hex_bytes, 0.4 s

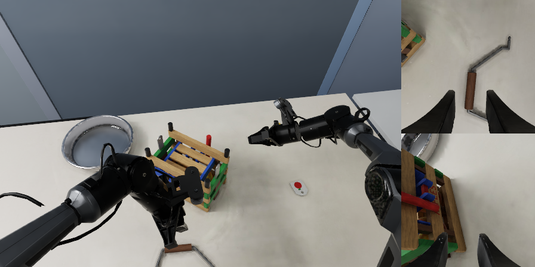R 159 605 492, -80 56 22, 59 64 50, 26. L -45 588 238, 36 93 -1, 18 -8 -98, 30. Camera 746, 0 76 65, 100 0 0

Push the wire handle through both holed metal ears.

800800800800800800BEE66982A9E879B69087EB21
